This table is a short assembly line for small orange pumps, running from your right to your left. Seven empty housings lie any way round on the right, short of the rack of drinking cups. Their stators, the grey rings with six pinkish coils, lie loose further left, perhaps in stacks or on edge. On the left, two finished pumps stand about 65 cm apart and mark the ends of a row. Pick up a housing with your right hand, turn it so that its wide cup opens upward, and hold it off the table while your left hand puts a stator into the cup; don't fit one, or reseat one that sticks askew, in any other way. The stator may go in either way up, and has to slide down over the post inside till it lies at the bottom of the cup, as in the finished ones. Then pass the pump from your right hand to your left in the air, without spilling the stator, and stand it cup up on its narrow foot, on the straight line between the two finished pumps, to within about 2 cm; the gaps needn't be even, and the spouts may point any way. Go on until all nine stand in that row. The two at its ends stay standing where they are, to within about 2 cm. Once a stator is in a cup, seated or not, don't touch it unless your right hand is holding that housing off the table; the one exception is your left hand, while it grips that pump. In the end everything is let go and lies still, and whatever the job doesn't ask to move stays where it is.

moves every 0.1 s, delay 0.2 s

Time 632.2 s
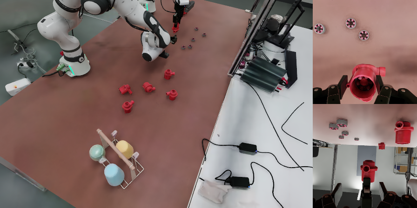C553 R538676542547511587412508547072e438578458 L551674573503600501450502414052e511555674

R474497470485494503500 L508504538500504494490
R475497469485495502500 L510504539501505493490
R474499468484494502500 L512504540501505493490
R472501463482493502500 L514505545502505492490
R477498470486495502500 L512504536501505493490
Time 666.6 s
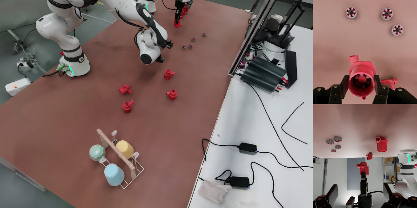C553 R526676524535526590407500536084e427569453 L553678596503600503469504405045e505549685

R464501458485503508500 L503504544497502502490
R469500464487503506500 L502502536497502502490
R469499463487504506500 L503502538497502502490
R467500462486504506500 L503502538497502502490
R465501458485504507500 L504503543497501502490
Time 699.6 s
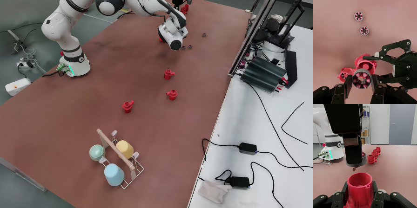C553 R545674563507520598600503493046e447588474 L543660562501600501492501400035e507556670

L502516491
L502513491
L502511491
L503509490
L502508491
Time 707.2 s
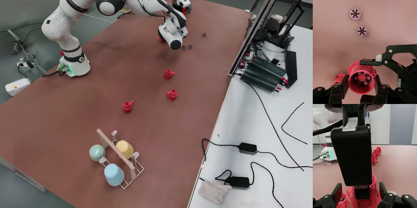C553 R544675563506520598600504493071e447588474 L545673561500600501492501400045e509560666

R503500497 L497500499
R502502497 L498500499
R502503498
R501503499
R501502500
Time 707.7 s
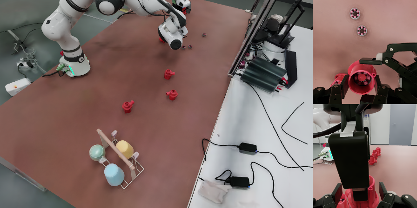C553 R544674563506520598600503493071e447587474 L544673560500600501491501400045e509560666

R500502489
R499502478
R497502464499501500500 L501500508
R494500454499502501500 L502500516
R491498455499502501500 L503500521
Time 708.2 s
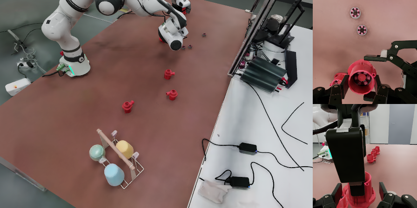C553 R545675560508521597600503492071e446587473 L544673560500600501493501400045e509560666

R488497454498504502506 L504502533
R486498455497505502506 L506501543
R484499455497507503506 L507500552
R486498467497505502500 L505496546
R487499466497506502500 L504497550
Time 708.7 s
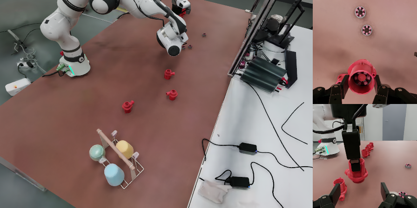C553 R545676542513524596599504485077e444583467 L545676565500600502494502400045e509559667

R489500465497508502500 L504498552498503500490
R490501459496509502500 L504501558498503500490
R492500468497508502500 L503500549498503500490
R493499466498509502500 L502500551498502500490
R493499464497510502500 L502500552498503501490
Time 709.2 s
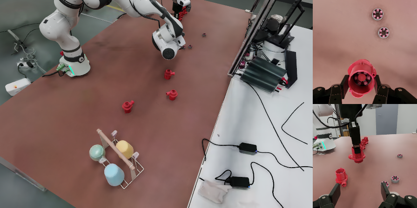C553 R542677528520530593597507478077e439577464 L547678579501600502495502400045e507554675

R493501459497511502500 L503502556498503501490
R494499468498509501500 L502500547497503501490
R494498466498509501500 L502500549497502501490
R494499464497510501500 L501500551497502501490
R494500458497511502500 L501502555497502501490
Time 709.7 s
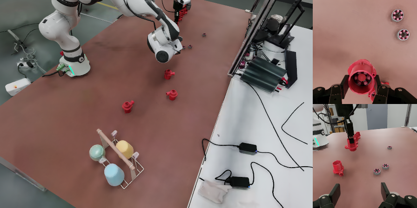C553 R540679513527535590594508468077e434573461 L550681593501600503495503400045e506550682

R495499468498509501500 L500500546497502501490
R494498466498509502500 L500500548497502501490
R495499464497510502500 L500500550497503501490
R494500459497511502500 L501502555496503501490
R495498469498509502500 L500500545496503500490
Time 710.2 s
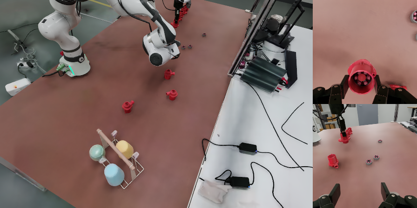C553 R538680499535540585591508459077e430570459 L552684607500600503495503400045e504548689

R495497467498509502500 L499500547496502500490
R495498465498510502500 L499500549497502500490
R495499459497511503500 L500501554497502500490
R496498468499510503500 L499500545497502500490
R496498467499510503500 L500500547496503500490
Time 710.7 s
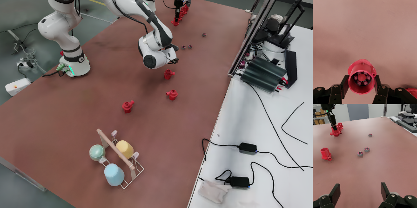C553 R536681485542545579586507450077e426567457 L554687621500600502495502400045e502546695

R496498465498511503500 L499501548496503500490
R495500459498512504500 L500503553496503500490
R496498469499510503500 L498501544497502500490
R495497467499510503500 L498503543497502500490
R496498464498510503500 L498504542496503500490
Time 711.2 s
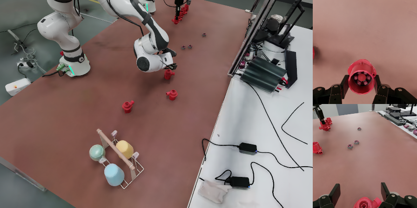C553 R534683470549550572581506441077e424565456 L556690636499600502495502400045e500545701

R495499459498511504500 L499507545496503499490
R496498469499509503500 L498505538497503499490
R495499467499509503500 L497508534497502499490
R494500464498510504500 L497510529497503499490
R494501458497511504500 L498514529497503499490
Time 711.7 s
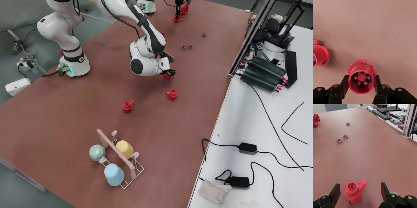C553 R533684455554553565574505433077e421564454 L558694648499600501496501400045e500544704

R495499469498509504500 L498511524498503499490
R494499467498508504500 L498514520498503499490
R494500465498509504500 L498517515498503500490
R493501458497510504500 L498521513499503500490
R494500468498508503500 L498519512
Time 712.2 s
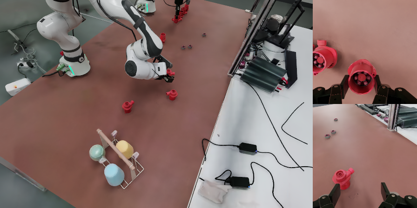C553 R531685441559558556567504425077e420564452 L558698654500600500495500400045e501544705

R495500466498508504500 L498518510
R496501464498508504500 L498516509
R496502461498509504500 L498514508
R499501471499506503500 L498510507
R501506475499506503500 L498507507
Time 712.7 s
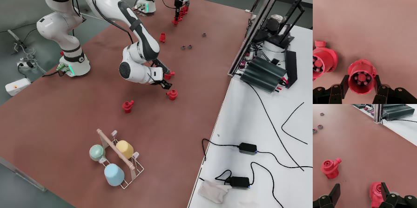C553 R529686427563562547558502419077e419564451 L558703656499600500495500400045e505545700

R504511479499506503500 L498504506
R506514480499506503500 L498502505
R507516482499505503500 L498502505
R508514486500504502500 L498502505
R510515490501504502500 L498502505
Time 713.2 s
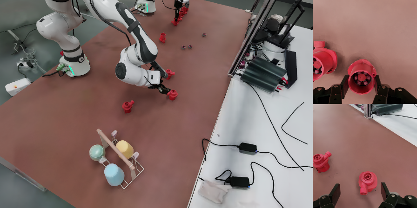C553 R527687419565565540553500415077e418564450 L558705657499600500495500400045e506546699

R511515494501503501500 L498502505
R512515496501503501500 L498502504
R513515497501503501500 L498502504
R514515498501504500500 L498502504
R515515499501504500500 L498502504
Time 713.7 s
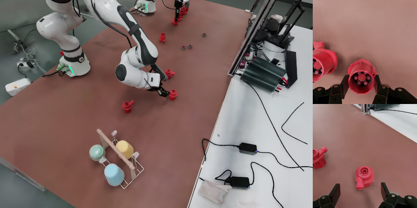C553 R526691417564567538551500414077e420565449 L558705657499600500494500400045e506546699

R515513499501503500500 L498502504
R514510499 L498502504
R513507498 L498502504
R513506498 L498502504
R512505498 L498502504
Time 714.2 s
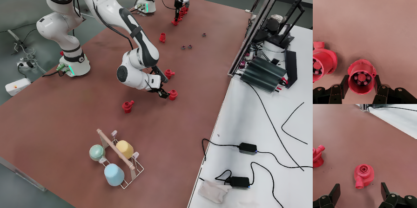C553 R527694417564567538550501414077e422567448 L558705657499600500494500400045e506546699

R511505499 L498502504
R507505500 L498502504
R504503500 L498502504
L498502504
L498502504
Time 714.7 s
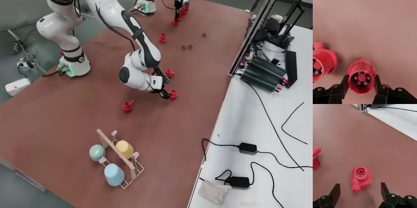C553 R530695416565567537549501413077e423568448 L558705657499600500494500400045e506546699

R499497499 L498502504
R498497500 L498502504
R498498500 L498502504
R498498500 L498502504
R498498500 L498502504
R498498500 L498502504
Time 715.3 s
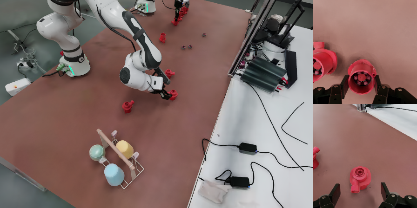C553 R531696416565567537549501413077e424569447 L558705657499600500494500400045e506546699

R498498500 L498502504
R498498500 L498502504
R498498500 L498502504
R498498500 L498502504
R498498500 L498502504
R498498501 L498502504
R498498501 L498502504
R498499501 L498502504
R498500502 L498502504
R497501502 L498502504
R498501502 L497502504
